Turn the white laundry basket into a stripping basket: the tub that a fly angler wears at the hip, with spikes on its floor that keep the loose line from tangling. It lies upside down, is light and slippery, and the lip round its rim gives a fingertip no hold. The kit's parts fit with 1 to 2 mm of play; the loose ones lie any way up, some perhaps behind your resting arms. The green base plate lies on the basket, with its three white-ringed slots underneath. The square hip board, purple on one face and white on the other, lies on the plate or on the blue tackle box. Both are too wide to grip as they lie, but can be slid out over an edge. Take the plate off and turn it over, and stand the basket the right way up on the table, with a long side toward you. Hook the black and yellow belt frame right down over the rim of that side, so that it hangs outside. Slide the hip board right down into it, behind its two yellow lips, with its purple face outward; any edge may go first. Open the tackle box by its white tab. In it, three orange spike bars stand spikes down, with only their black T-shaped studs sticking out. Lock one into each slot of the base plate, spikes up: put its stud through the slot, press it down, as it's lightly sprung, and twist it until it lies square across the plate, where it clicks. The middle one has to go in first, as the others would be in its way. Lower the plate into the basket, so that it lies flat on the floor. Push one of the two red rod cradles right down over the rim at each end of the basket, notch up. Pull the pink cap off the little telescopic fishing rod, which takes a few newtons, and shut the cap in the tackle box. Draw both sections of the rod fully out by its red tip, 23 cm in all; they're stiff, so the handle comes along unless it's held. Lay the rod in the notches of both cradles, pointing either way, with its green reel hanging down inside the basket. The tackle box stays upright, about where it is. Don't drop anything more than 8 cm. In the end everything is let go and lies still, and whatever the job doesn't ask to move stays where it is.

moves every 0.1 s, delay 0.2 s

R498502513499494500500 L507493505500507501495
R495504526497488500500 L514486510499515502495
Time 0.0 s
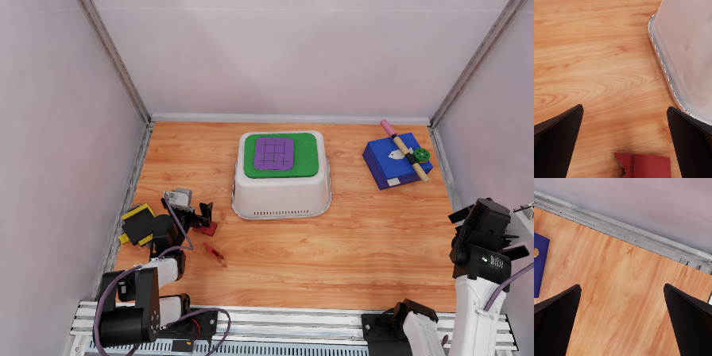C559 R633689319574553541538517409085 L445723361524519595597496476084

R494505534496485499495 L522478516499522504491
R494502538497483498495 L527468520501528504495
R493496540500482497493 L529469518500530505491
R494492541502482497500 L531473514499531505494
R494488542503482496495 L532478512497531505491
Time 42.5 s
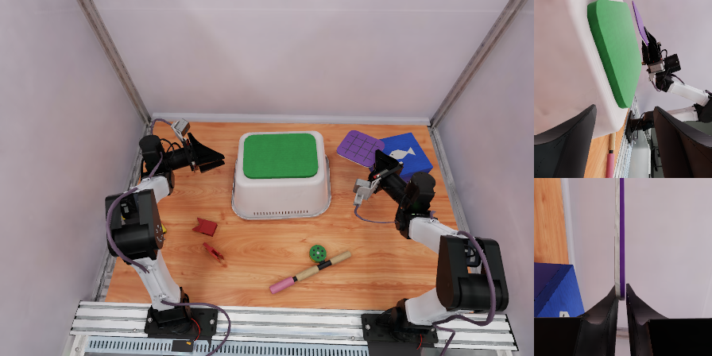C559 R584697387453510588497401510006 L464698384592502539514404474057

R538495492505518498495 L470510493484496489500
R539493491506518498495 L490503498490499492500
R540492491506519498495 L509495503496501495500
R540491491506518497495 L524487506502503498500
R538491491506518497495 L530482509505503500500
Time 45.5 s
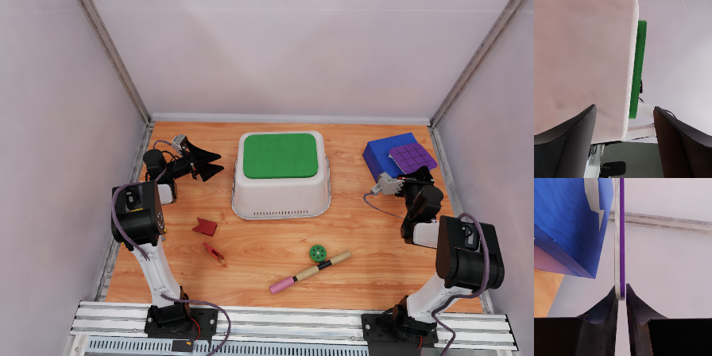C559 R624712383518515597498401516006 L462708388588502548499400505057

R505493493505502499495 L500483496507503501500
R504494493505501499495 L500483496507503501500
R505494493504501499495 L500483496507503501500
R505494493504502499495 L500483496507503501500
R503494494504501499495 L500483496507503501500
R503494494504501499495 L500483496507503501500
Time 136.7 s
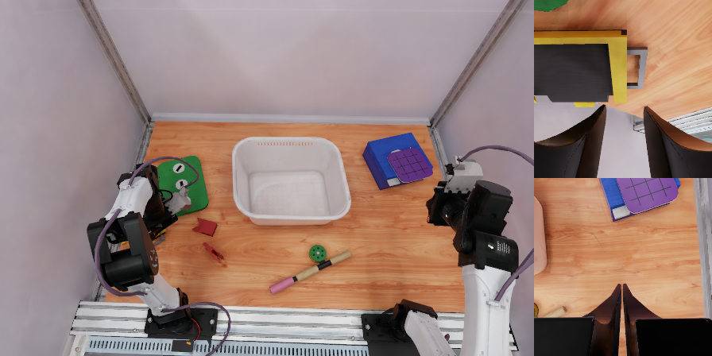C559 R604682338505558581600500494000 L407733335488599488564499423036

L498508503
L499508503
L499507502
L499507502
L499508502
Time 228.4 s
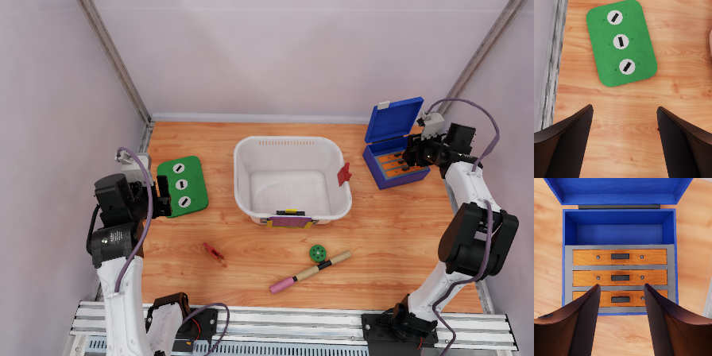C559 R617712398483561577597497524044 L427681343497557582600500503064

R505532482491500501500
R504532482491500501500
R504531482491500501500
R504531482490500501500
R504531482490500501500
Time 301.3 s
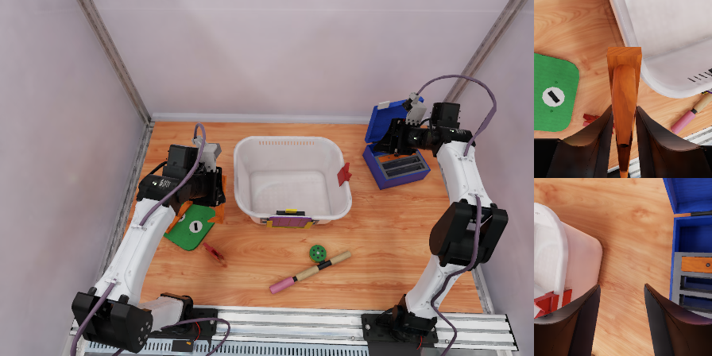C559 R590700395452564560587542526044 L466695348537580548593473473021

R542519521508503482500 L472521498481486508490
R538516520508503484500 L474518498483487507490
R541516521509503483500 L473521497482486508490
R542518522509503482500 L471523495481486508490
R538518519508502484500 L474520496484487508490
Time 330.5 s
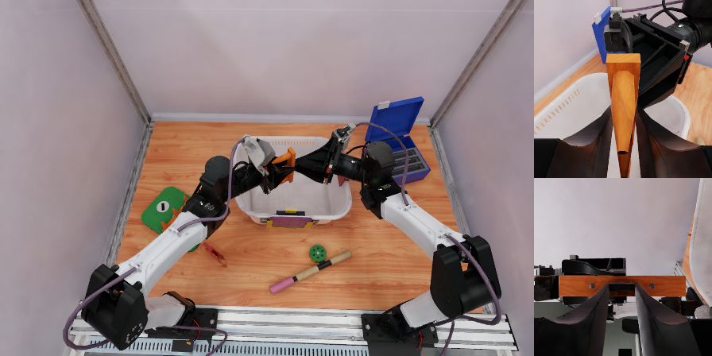C559 R519669360407500536500600501025 L515666358588497548548501412021

L499499500500501500480
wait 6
R500500500500500500520 L489500494
R500500500500500500520 L478501488499500500490
R501500499500500500518 L472504488496498501490
L470508487493496503490
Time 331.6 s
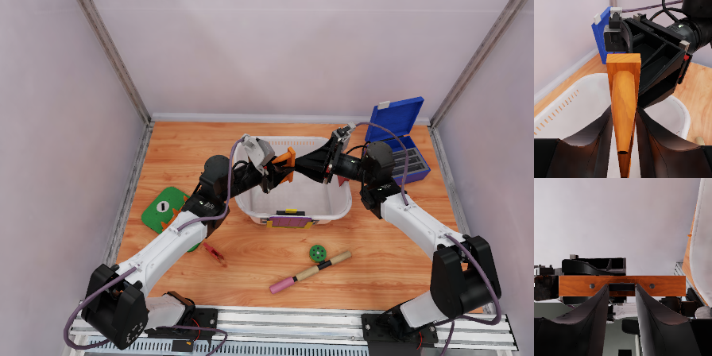C559 R518668360407500537500600501034 L514666358588497547547501412021

R511500505 L469516491487494506490
R522500511 L466528495481492508490
R530502512501500497500 L459535499476489510490
R535504510501501494500 L456533499475488510490
R531507500502501490500 L456528497475487510490
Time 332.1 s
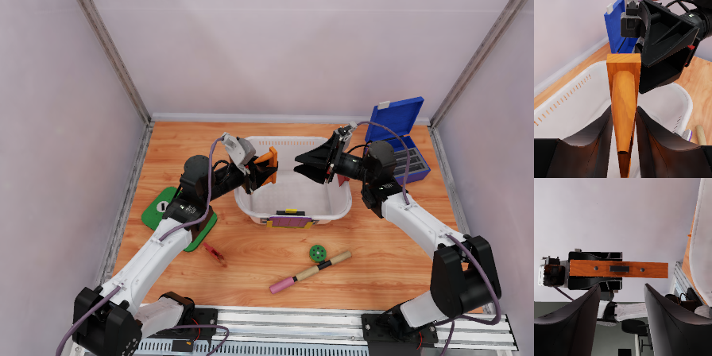C559 R521668361407499537500600501044 L502666357585504553553497415021

R528508491502501487500 L455526495476488510490
R526506484503502485500 L456529494476488510490
R527501482505502484500 L454532494475487511490
R527500482506502484500 L455535493475488511490
R526504484505503484500 L455537494475488512490
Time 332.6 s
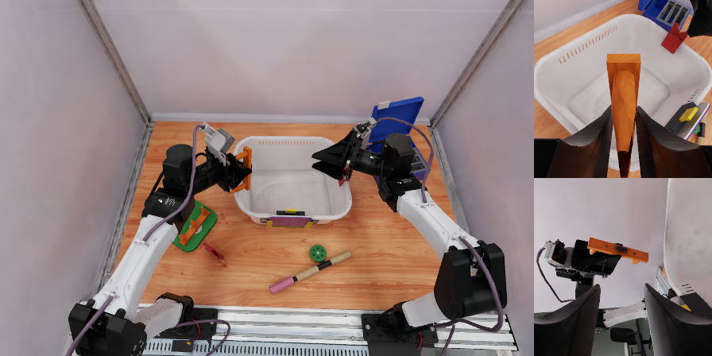C559 R532671364410510543512599502044 L485673360573527563568482429021

R519508488502502488500 L468533494480492510490
R519509488501503488500 L467535494480492511490
R522508489501504488500 L465534494480491511490
R518504490502503490500 L469527495484492510490
R521501489503503489500 L465529495483491511490
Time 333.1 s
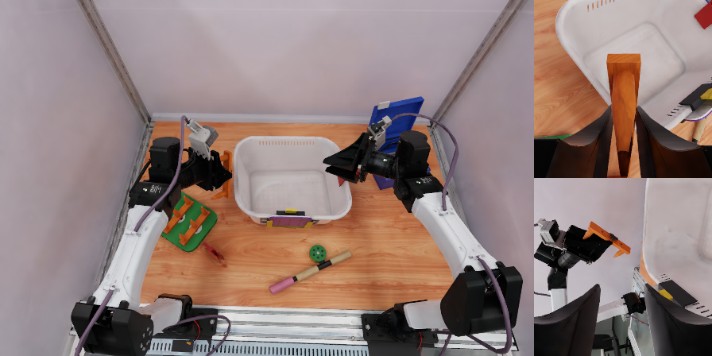C559 R540672361414522546528596506044 L472680361562548562578473444021

R523501488504504488500 L463532493481491511490
R520502489503503490500 L469526494484493510490
R522503487503503488500 L465529494483492510490
R524503487504504487500 L464531492481492511490
R520503489503503489500 L470525492484493510490
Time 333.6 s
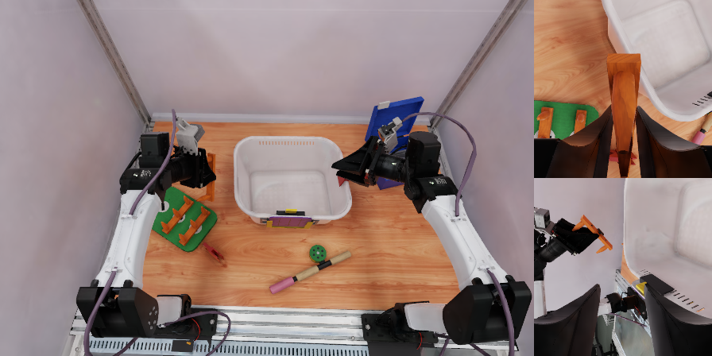C559 R546673359420531551541591508044 L460687363550563559586470459021

R521503488503504489500 L465528493482492510490
R522503488503504488500 L464530490481492511490
R518503489502503490500 L469525490484493509490
R520502489503503489500 L465528490482492510490
R521502488503503489500 L464530488480492510490
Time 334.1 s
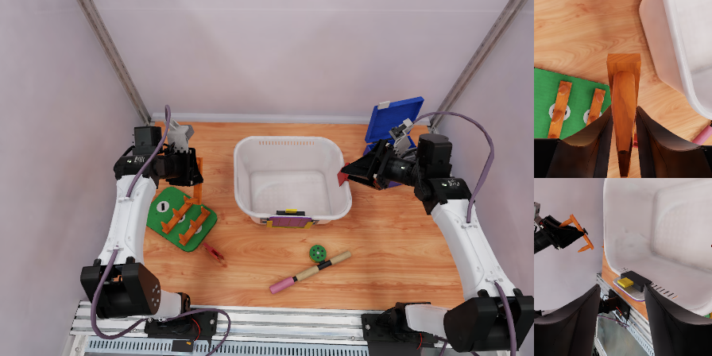C559 R553674356427540555553584509044 L449694364539576552592471474021

R518502490502503491500 L470524490483494510490
R520502489503503490500 L466528489481493510490
R521502488503504489500 L465529486479492510490
R518501489503503491500 L469523487482494509490
R519501488503503489500 L465527486480493510490
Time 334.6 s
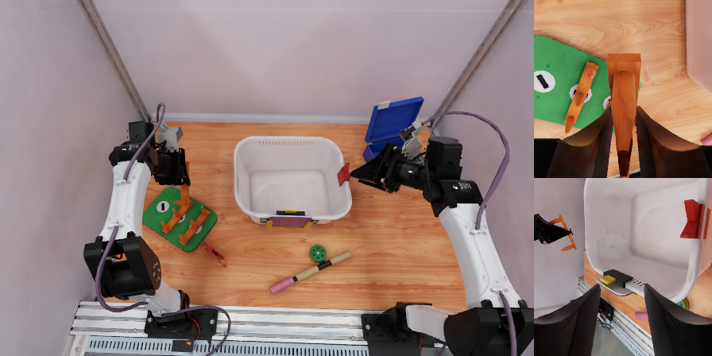C559 R560676355435547559563577508044 L438702366527586542596475489021

R522501488504504488500 L465529484478492510490
R519502490503503490500 L471523484481494509490
R522502489503504489500 L467526484479492509490
R523503489503504488500 L465527482478491509490
R520503490502504489500 L471522483480492508490
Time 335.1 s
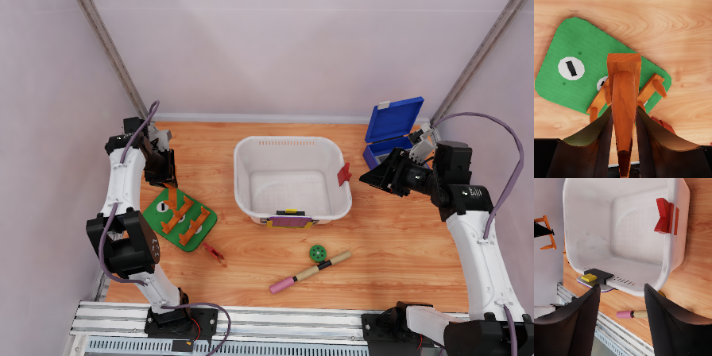C559 R566676352444553564573568508044 L426711368516594529598483503021

R521502489503504488500 L468526482479491508490
R523502488504504488500 L468527480477490508490
R520501490503504490500 L474520481480492507490
R521502489503504489500 L481522481483494506490
R521505489502504488500 L489523477485496504490
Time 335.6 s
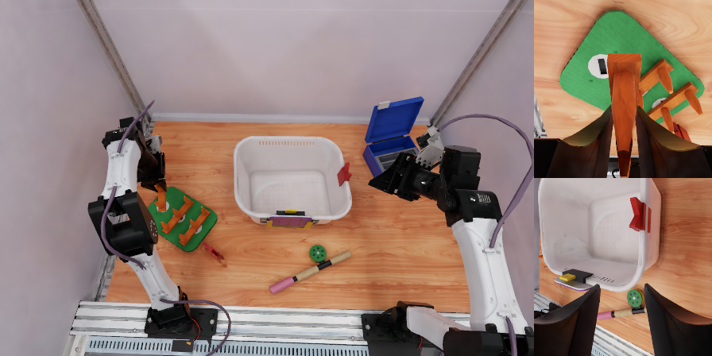C559 R573677350454557568582557507044 L414719369506599515599492515021

R524507488502504487500 L495524479488498503490
R527507488503505486500 L497530480489499502490
R529508487503506485500 L498534481490499502490
R529511486502506484500 L498536482491499502490
R530515485501506484500 L498527483492499502490
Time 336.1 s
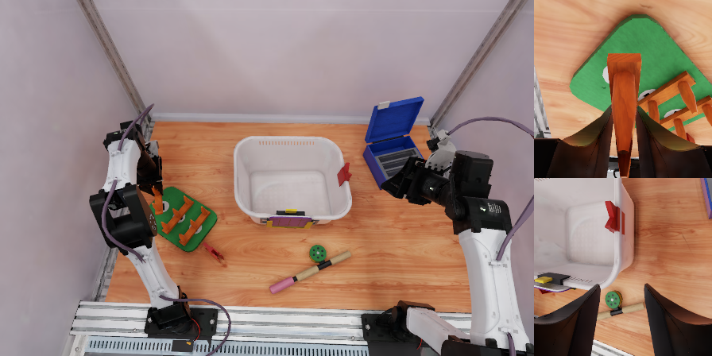C559 R581676348467559574590543506044 L410726368502600508598496519021

R531519485500506484500 L498518484492499502490
R531520486500506484500 L498511485493499502490
R531519486500507484500 L499508483492499502490
R529517488500506485500 L499508482492500502490
R526515489500505486500 L500508481491500501490
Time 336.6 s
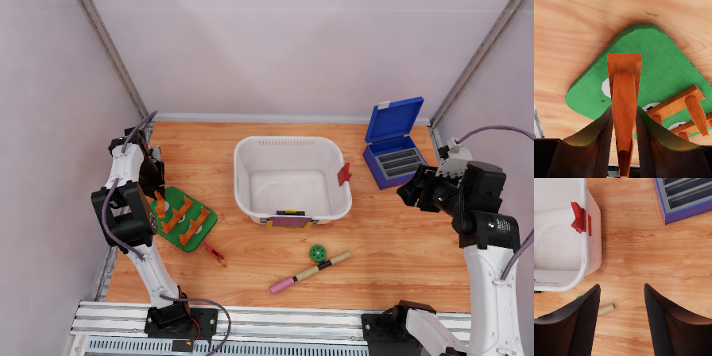C559 R591677344484559579597525501044 L410732369502600508598497520021

R521513492500504489500 L500508481491500501490
R518513494500504491500 L500508481491500501490
R516512495501503492500 L500508481491500501490
R515511496501503493500 L500508481491500501490
R514509497502503493500 L501507481492500501490
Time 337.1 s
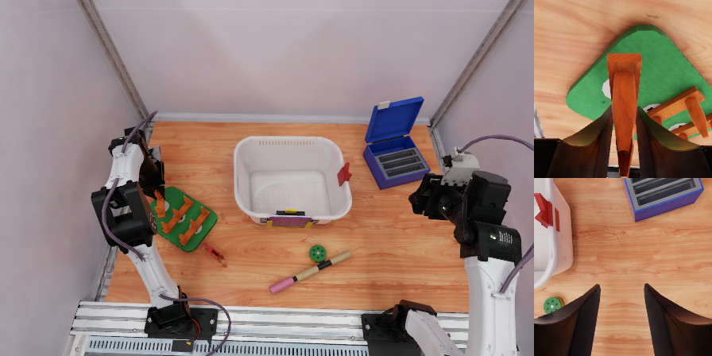C559 R598679340496560580599510497044 L410732369502600508598497520021

R513508498502503494500 L501506483493500500490
R513509499502503494500 L502503488495500500490
R511508499501503495500 L501500493
R508508500501502497500 L501500494
R506507501 L501500494
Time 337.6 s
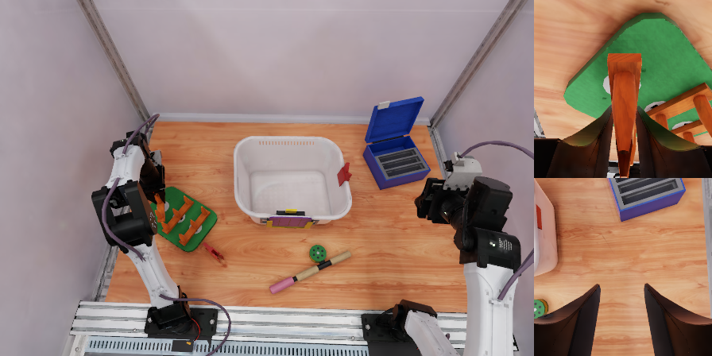C559 R602680339503559581600503495044 L410734366501600503598498520021

R505508501 L501500494
R503508501 L501500494
R503508500 L501499495
R503508500 L501499496
R503508500 L501498498
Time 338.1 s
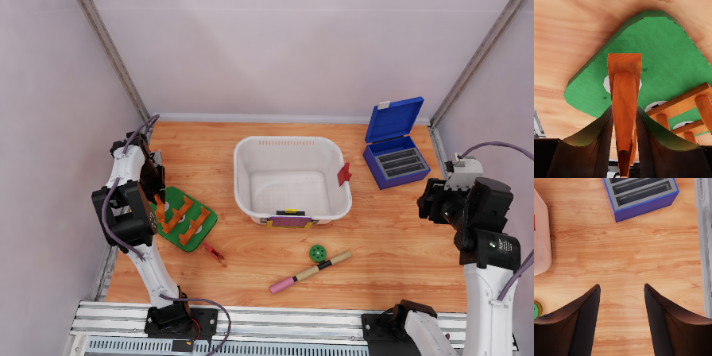C559 R603680339504558581600501494044 L410734365501600502598499520021

R502508500
R502508501
R502508500
R502508500
R502508500
R503508500
R503508500
R502507501
R501504501
